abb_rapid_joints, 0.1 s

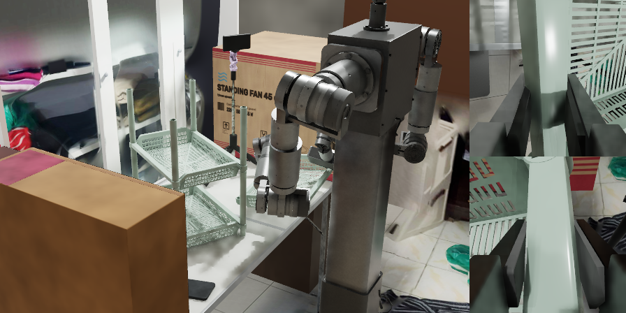R joints 93 -88 -106 -94 -48 96 97, 293 -458 132, 18 -74 -64, -98 -12 -13, 22. L joints -100 -106 153 -79 -18 70 -70, 331 -110 136, -4 -53 -85, 13 -84 52, 14. Camera -547 1565 1097, 50 -77 -39, -84 -54 0
T_ROB_R: MoveAbsJ [93.0,-88.2,-105.5,-94.2,-47.8,96.2,96.5], vmax, fine, tool0;
T_ROB_R: g_MoveTo 21.7;
T_ROB_L: MoveAbsJ [-99.8,-105.9,153.4,-79.4,-18.0,70.3,-70.0], vmax, fine, tool0;
T_ROB_L: g_MoveTo 14.2;

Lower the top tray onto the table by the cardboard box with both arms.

T_ROB_R: MoveAbsJ [92.8,-88.0,-105.3,-92.3,-47.2,94.6,98.7], vmax, fine, tool0;
T_ROB_R: g_MoveTo 17.9;
T_ROB_L: MoveAbsJ [-99.8,-106.1,153.5,-77.4,-17.8,68.8,-69.0], vmax, fine, tool0;
T_ROB_L: g_MoveTo 8.3;
